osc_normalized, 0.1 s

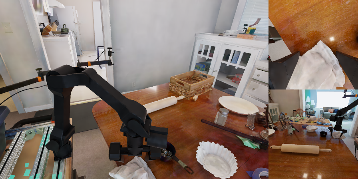R 275 -140 21, 5 15 -99, 95 -30 1, 85. Camera 151 -478 524, 30 84 -46, 94 -33 1

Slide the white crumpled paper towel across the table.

[-0.003, -0.007, 0.000, 0.005, 0.000, -0.011, -1.00]
